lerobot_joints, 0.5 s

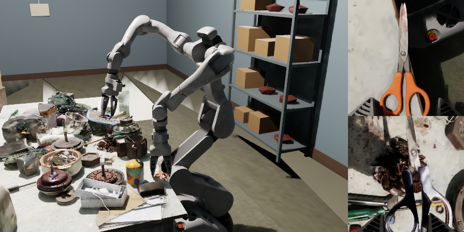R joints 66 -50 -151 -115 40 -24 38, 391 -225 182, 24 13 -96, 95 19 26, 50. L joints -41 57 146 -110 -14 18 -48, 292 300 15, -1 1 -100, -91 41 1, 72. Base. Camera 919 1632 859, -44 -83 -34, -89 46 0
{"right_j1.pos": 65.7, "right_j2.pos": -50.3, "right_j3.pos": -151.5, "right_j4.pos": -114.7, "right_j5.pos": 39.9, "right_j6.pos": -24.2, "right_j7.pos": 37.8, "right_grip.pos": 42, "left_j1.pos": -40.6, "left_j2.pos": 56.8, "left_j3.pos": 145.9, "left_j4.pos": -109.5, "left_j5.pos": -13.6, "left_j6.pos": 18.3, "left_j7.pos": -48.4, "left_grip.pos": 60, "forward.pos": 0.0, "left.pos": 0.0, "turn_left.pos": 0.0}

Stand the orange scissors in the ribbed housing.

{"right_j1.pos": 65.7, "right_j2.pos": -50.3, "right_j3.pos": -151.5, "right_j4.pos": -114.7, "right_j5.pos": 39.9, "right_j6.pos": -24.2, "right_j7.pos": 37.8, "right_grip.pos": 8, "left_j1.pos": -40.7, "left_j2.pos": 57.2, "left_j3.pos": 146.0, "left_j4.pos": -110.0, "left_j5.pos": -13.1, "left_j6.pos": 18.2, "left_j7.pos": -47.8, "left_grip.pos": 13, "forward.pos": -0.1, "left.pos": 0.1, "turn_left.pos": 0.0}
